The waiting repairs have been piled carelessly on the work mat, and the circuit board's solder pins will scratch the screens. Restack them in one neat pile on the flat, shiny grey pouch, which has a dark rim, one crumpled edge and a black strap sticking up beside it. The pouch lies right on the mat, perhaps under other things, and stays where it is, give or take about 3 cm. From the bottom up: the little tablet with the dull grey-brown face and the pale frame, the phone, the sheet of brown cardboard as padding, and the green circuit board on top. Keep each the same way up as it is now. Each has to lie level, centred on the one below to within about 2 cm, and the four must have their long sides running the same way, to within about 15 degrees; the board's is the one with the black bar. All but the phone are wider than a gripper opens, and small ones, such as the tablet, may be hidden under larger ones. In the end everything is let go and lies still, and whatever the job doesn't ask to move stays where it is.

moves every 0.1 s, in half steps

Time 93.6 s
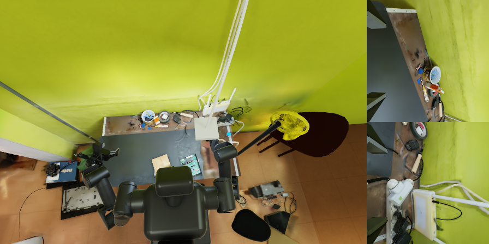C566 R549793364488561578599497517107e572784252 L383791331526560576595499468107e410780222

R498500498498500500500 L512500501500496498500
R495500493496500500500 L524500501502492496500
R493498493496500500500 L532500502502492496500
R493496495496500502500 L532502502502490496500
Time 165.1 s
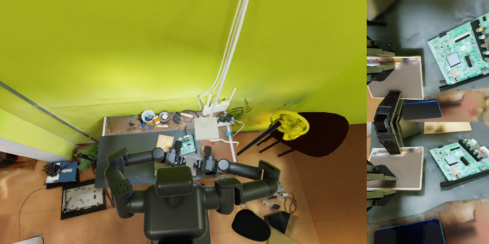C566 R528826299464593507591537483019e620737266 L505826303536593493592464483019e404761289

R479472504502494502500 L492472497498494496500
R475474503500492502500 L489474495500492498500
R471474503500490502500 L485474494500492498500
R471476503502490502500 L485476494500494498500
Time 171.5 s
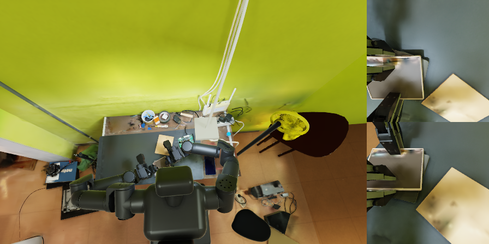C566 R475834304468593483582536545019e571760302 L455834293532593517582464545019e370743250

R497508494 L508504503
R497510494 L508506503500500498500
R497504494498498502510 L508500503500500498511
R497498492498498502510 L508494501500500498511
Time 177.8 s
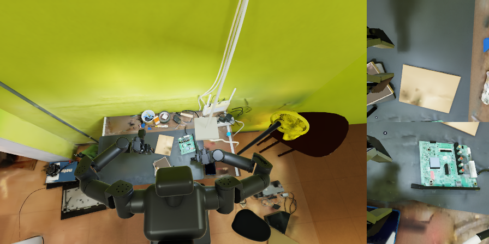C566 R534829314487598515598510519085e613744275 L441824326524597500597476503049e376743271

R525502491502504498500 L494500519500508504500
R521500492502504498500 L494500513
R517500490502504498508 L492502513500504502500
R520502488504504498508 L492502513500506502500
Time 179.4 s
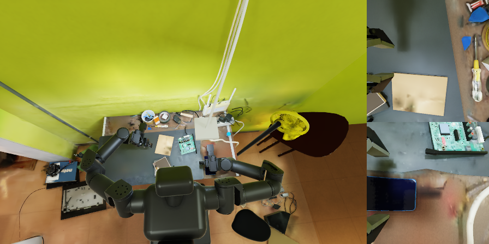C566 R552831307496597522600502509100e621734264 L437824337519598498597481489049e382743282

R507502489502502500500 L497504506
R507500491 L497502506500502502500
R505500489500502500500 L497500506
R505500493 L496502503500502502500
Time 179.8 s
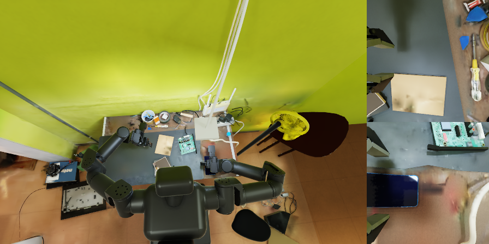C566 R554831306497597523600501507100e622732263 L436824338519598497597481487049e383743283

R505502493 L496502503
R505500493500502500500 L498504504500504502500
R505500493 L497504506
R505500493502502498500 L497502506
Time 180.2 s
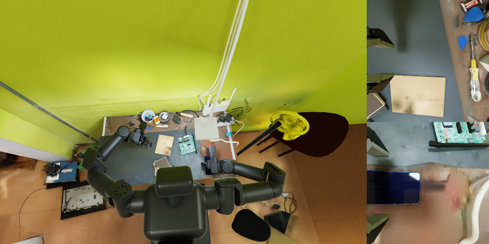C566 R556831305498597524600500506100e623731262 L436824339518598497597482486049e384743284

R505500493 L498502504
R503500490 L498502504500502502500
R505500493 L498502504
R503500494 L498502504500504500500
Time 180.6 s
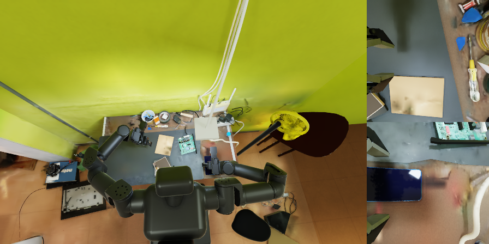C566 R558831304499597524600500505100e623730261 L435824340517598497597482484049e385743285

R500500496 L498504502
R498500498
R496500498
R496500498
R496500498
R496500498
R496500498
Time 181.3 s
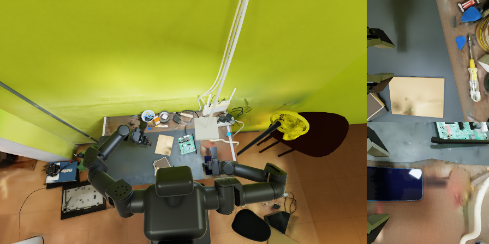C566 R558831304499597524600500505100e623730261 L435824340517598497597482483049e385743285

hold
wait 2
R498524500500504500493
R498546500500506500493
R500548496498506500494
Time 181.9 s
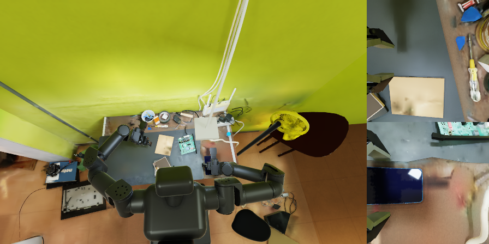C566 R557836304499597525600500503094e622733261 L435824340517598497597482483049e385743285

R502538498
R502526500
R502520500
R502514500
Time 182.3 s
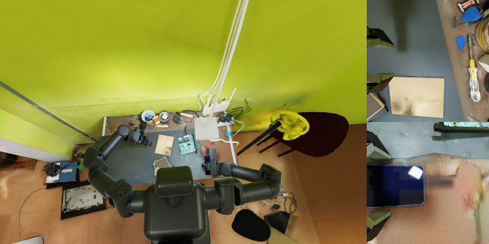C566 R557841304499597524600500502093e621736262 L435824340517598497597482483049e385743285

R502512500
R502506500500500498475
R502502500500500498475
R502502500500500500482
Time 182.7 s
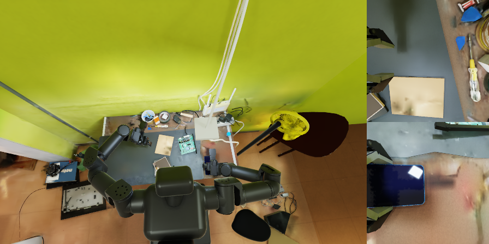C566 R557842304500597524600500502078e621737262 L435824340517598497597482483049e385743285

R500502500500500500491
R502502500500500500491
R502502500500500500491
R502498500
R500494500
R500484500
R500476502
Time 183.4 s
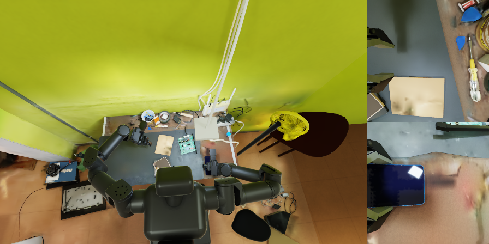C566 R558841303500597524600500502078e621736262 L435824340517598497597482483049e385743285

R499466506
R499460506
R498472504
R498488504
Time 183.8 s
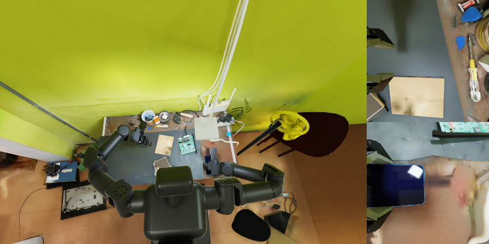C566 R558836303500597524600500502078e622733261 L435824340517598497597482483049e385743285

R498496502
R498496502
R498496502
R498496502
R498496504
R500498502
hold
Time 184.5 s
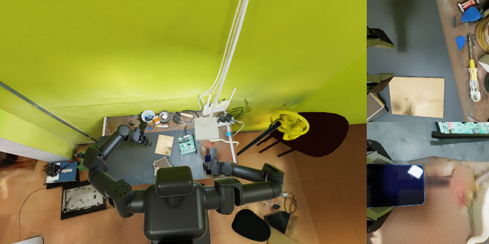C566 R557835304500597524600500502078e622733262 L435824340517598497597482483049e385743285

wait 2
R474486499500496500490
R448472498500492500490
R446472499502494502490
R445476501502494502490
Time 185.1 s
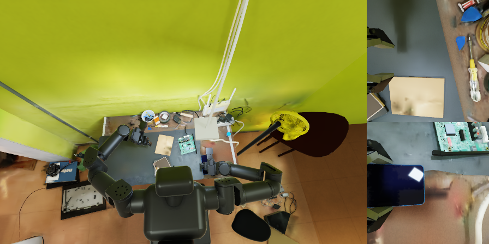C566 R550831303499597524600499506078e620736264 L435824340517598497597482483049e385743285

R438476498500492500490
R426472499500490502490
R454482500500494502490
R453484502502494502490
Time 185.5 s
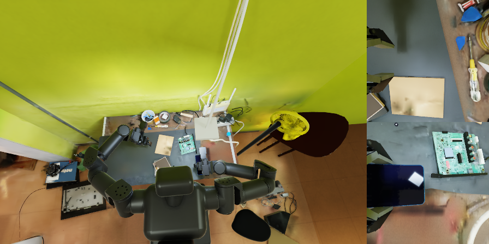C566 R539827303498597524599499511078e617743268 L435824340517598497597482483049e385743285

R442482499500492500490
R424478497500488502490
R454486500500492502490
R454488498500494502490
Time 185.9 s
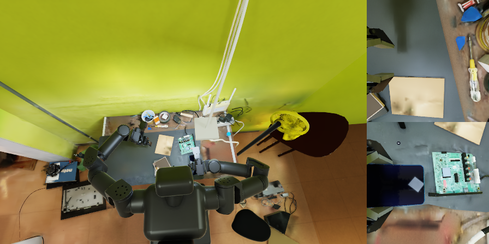C566 R528823302496597524599500516078e611750273 L435824340517598497597482483049e385743285

R442486497500492500490
R424482495500488502490
R456490499500494500490
R456492501500494500490
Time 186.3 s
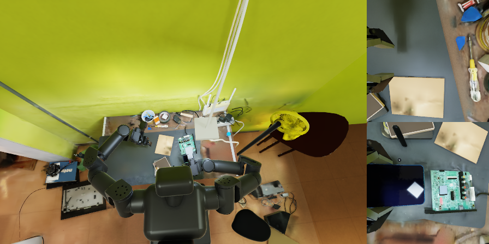C566 R517820302495597524598500522078e603757278 L435824340517598497597482483049e385743285

R442490499500492500490
R424484497500490502490
R456492499500494500490
R456494501500494500490
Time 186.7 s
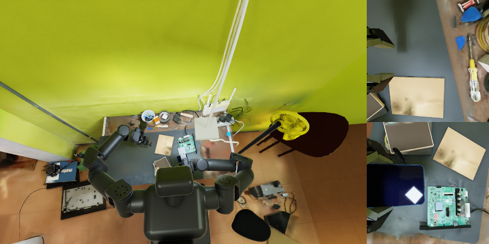C566 R506818301493597523596500527078e594761285 L435824340517598497597482483049e385743285

R442494499500492498490e445474584
R426488499502488500490
R457492503502492498490
R458496501502494498490e452482547
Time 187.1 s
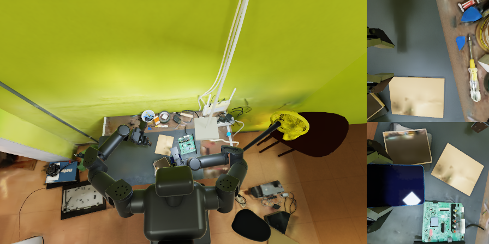C566 R494817300492597523595500532078e583758298 L435824340517598497597482483049e385743285

R441498501502492498490e435484551
R426494499500488500490
R456496501500494500490
R456502501502494500490
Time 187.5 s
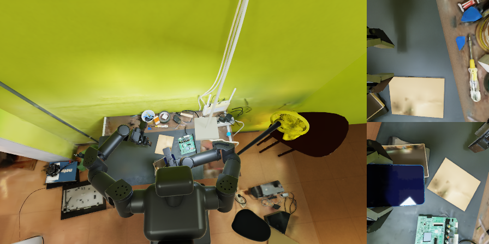C566 R483816300491597522593500538078e571756305 L435824340517598497597482483049e385743285

R440508499500492500490e433480534
R430508496500490500490e423472539
R439516505504492498490
R443530501502492500490
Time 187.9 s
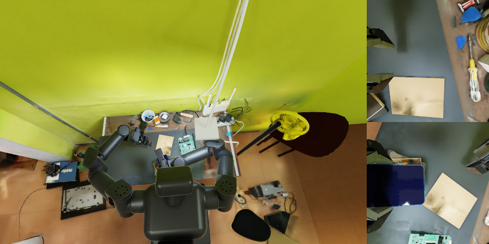C566 R470818299489597522590500543078e559753310 L435824340517598497597482483049e385743285

R456546499500494500490
R470552498e460502501
R484538498e473494505
R494532503500498498490
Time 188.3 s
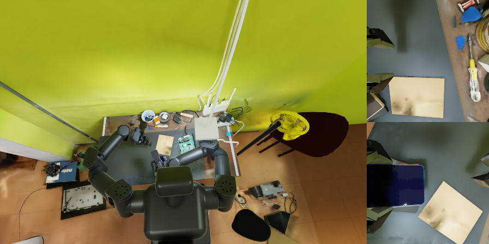C566 R465826299489597522589500545078e552754310 L435824340517598497597482483049e385743285

R497534506
R500536502
R498530500
R498524498
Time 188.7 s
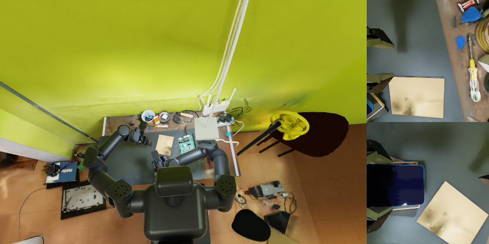C566 R465832299489597522589500546078e551755309 L435824340517598497597482483049e385743285

R500520500
R500518498
R500516500
R500516498
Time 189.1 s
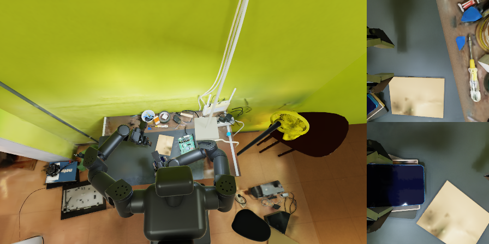C566 R465835299489597522589500545078e550756308 L435824340517598497597482483049e385743285

R500516500
R500512498500498500514
R498506500500498500514
R498502500500500500511
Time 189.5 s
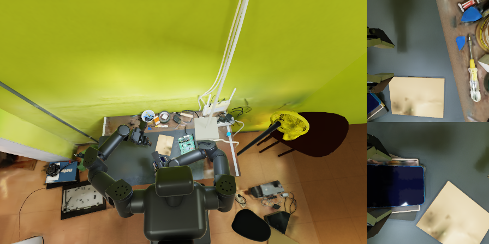C566 R465837299489597522589500546089e550756308 L435824340517598497597482483049e385743285

hold
hold
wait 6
R503490504498502500500 L504498500
R505480513498504500500 L506498501
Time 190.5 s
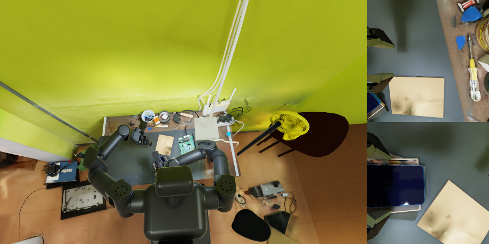C566 R465836300489597521589500545091e550756308 L435824340517598497597482483049e385743285

R504478517498504502500 L506500501
R504484521498506502491 L510502503
R507488523496510502491 L512502503
R507486527496510502493 L514502504
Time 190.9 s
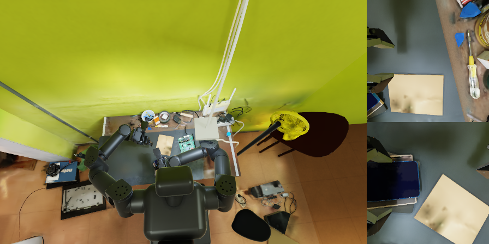C566 R466834303490598519592502540083e553755309 L437825340518598497597482483049e386744286

R508486531496510502500 L512504503
R508488533496510502500 L514504504
R509490529496510502500 L512502503
R507490527496510502491 L512502503
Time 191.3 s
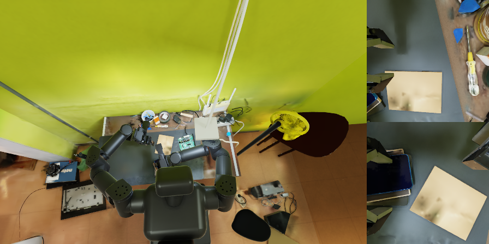C566 R468832308491598516594504533081e555753310 L440825341518598497597482483049e387744287

R509492529496510502491 L511504505
R508492533496512502493 L514504504
R510494533496512503500 L514504504
R508492533496512503500 L514504504
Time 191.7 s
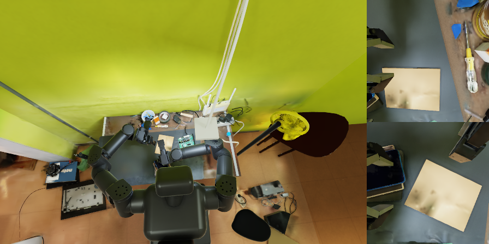C566 R470831314490599513596506526073e557752310 L443826342518598497597482483049e389745288

R510492533496512502500 L512504503
R504494521498506502500 L508502503
R506496521498506502492 L508502503
R507496525498510502492e507486509 L511502505
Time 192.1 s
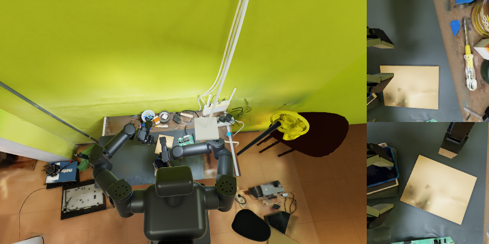C566 R471830318490599511598508519069e559752311 L445826343517598497597482483049e390746289

R510494533498512504494e509484509 L514502504
R512494534496512503500 L514502504
R512496534496512502500 L512504503
R508494533496510502500 L514504504
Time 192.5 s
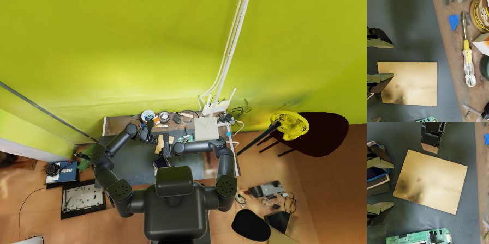C566 R473829324489599509599510511066e561750312 L448827343518598497597482483049e392747291

R508494531496510503491 L513504506
R510496533498512504491 L513504506
R510496531498512504494 L512502503
R507496529496512503500 L512502503
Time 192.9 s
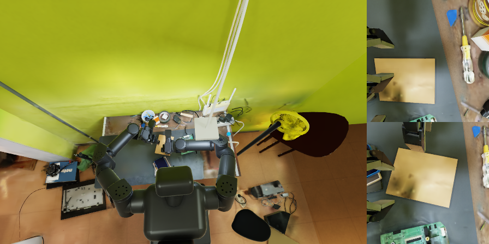C566 R474829329488599507599512503058e562749312 L450827344518598497597482483049e394747292

R507498527496512503500 L512502503
R507498525498510504500 L512504503
R508498521498508502500 L508504503
R506498519498506502491 L508502503
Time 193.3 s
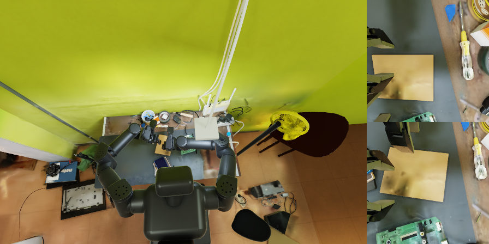C566 R476829334487599505599514496056e563749312 L452828345518598497597482483049e395748293

R504500517498506504491 L506502503
R504500517498506504494 L506502503
R506500515498506502500 L506502503
R505498513 L506502503
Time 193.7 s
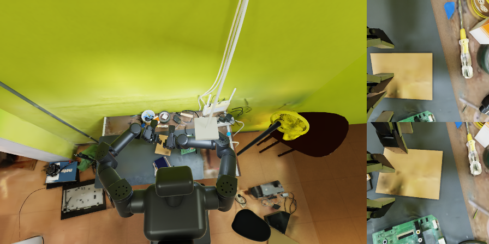C566 R477829337486599505599515492049e564749312 L454828345518598497597482483049e396748293

R505500511498504502500 L504502502
R503500510498504502500 L504502502
R503498512498504502500
R503498510500504502500 L504500502
